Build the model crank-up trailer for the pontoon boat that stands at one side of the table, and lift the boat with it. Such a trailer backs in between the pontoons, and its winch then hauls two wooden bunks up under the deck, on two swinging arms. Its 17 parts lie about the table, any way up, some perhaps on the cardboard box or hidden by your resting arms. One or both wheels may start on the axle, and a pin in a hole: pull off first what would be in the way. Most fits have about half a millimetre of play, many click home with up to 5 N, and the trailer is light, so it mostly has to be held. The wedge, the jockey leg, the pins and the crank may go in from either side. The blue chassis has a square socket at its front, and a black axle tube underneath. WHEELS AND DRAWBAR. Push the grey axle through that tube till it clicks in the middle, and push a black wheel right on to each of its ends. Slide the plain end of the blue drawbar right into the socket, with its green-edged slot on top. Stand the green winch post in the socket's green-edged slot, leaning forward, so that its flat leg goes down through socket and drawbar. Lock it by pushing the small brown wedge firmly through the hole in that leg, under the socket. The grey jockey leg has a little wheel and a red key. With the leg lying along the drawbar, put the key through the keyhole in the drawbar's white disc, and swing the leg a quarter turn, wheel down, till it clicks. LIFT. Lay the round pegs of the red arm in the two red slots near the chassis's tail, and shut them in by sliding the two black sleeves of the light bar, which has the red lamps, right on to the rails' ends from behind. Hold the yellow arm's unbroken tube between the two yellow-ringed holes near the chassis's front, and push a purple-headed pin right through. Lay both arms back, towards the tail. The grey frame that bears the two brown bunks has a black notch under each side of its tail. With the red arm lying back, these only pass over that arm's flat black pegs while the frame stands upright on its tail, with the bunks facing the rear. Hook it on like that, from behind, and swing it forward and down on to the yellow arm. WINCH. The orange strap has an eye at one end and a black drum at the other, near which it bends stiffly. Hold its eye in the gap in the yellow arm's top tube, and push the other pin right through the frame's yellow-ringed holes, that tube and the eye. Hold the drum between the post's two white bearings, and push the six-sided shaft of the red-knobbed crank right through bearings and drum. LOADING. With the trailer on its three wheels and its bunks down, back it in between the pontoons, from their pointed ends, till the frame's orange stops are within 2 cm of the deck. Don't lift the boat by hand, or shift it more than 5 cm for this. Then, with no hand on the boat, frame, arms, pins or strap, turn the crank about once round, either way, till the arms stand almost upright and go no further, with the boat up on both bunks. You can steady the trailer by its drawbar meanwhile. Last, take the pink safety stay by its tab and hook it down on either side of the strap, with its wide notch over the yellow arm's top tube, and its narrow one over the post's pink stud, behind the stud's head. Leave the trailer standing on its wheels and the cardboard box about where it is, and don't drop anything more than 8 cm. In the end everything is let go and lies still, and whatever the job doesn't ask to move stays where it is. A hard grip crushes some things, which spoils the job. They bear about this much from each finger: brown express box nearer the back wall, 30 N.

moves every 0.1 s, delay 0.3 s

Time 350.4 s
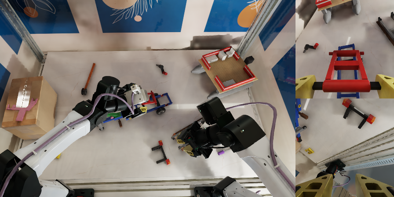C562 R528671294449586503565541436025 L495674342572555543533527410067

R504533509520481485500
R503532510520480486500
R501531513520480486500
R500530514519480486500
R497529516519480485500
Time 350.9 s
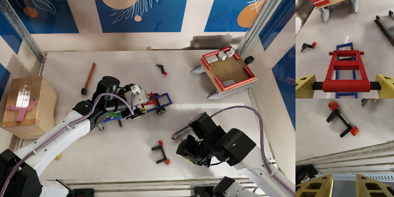C562 R530684289461592505585538463025 L495674341572556541532526409067

R495530517518480485500
R492531519518480484500
R491532520517480484500
R487531521517480484500
R484531522517480484500
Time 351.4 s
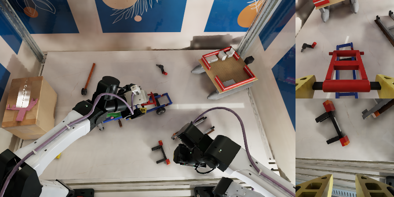C562 R530694289473596511596528493025 L495674342572556541532527409067

R483529522516483485500
R484525522514486487500
R486521520512489489500
R489516518511492492500
R490512516510494494500
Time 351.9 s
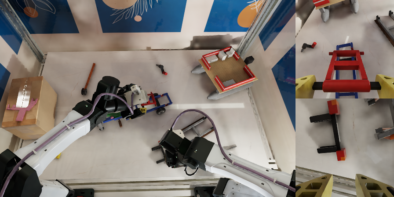C562 R524705292486598516597511521025 L495674342572556541532527409067

R490509515509496495500
R490509514508497495500
R490508514507497495500
R489506514507498496500
R488504515508498497500
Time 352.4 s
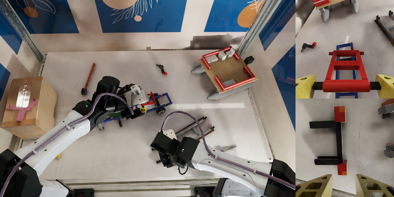C562 R521711295492598519595502530025 L495674342572556541532527409067

R489502514508498498500
R491501512508498498500
R493500512507499498500
R494499511507499498500
R494500511507499498500
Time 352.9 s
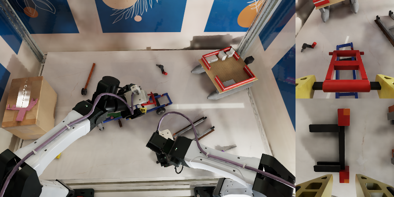C562 R519713296494598519594499533025 L495674342572556541532527409067

R495500510507500498500
R496500509506500499500
R498499507504500499500
R499499505
R500500502
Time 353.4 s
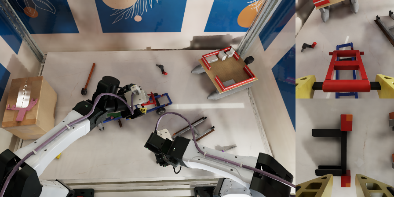C562 R518713297495597522594497534025 L495674342572556541532527409067

hold
hold
hold
hold
R501508501
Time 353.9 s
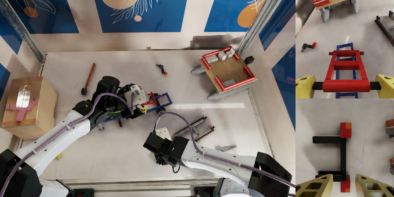C562 R518713299495597526594496534025 L495674342572556542532527409067

R501515504499501500500
R501515503
R503518503
R505519502
R506520502
R506519502
R506515501
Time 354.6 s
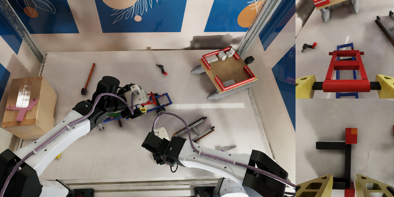C562 R515716300494596526594496534025 L495674342572556542532527409067

R506514500
R507515500
R508517500
R508517500
R508514499
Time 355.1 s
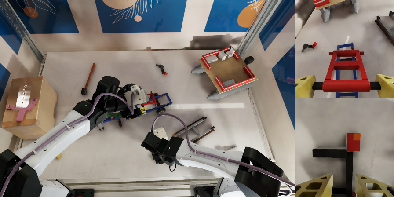C562 R515719301494596527594496534025 L495674342572556542532527409067

R507510498
R508508497
R509508497
R509508496
R509509496
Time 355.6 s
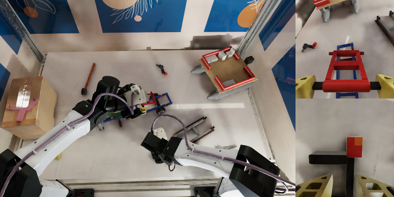C562 R515722302494596527594496534025 L495674342572556542532527409067

R508507496
R504504498
R501502498
R499501498
R499501498
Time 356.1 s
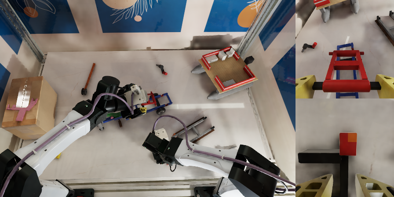C562 R517724302496596526594495534025 L495674342572556542532527409067

R500501498
hold
hold
hold
hold
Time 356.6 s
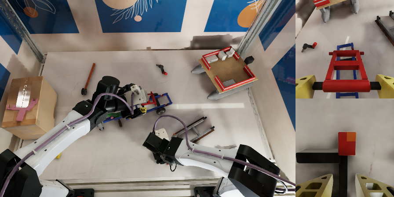C562 R517724302496597525594495533025 L495674342572556542532527409067

hold
R500500500501500500475
R500500500501500500475
R500499500501500500492
R500499501501500500493
R500499501501500500493
